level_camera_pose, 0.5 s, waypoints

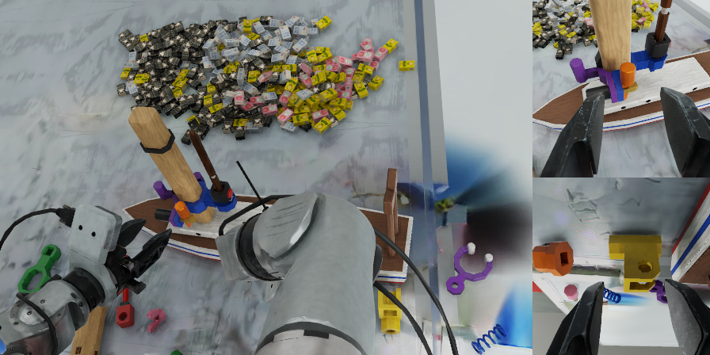R -15 656 259, 47 88 -6, 12 1 99, 41. L -270 563 334, 44 40 80, 87 4 -49, 37. Camera 717, -17 81 56, 98 21 0
R496664315547588494512501599041 L432641334544540580587504451037

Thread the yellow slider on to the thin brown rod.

R503672316548587494513500599042 L433641334544540580587504451037
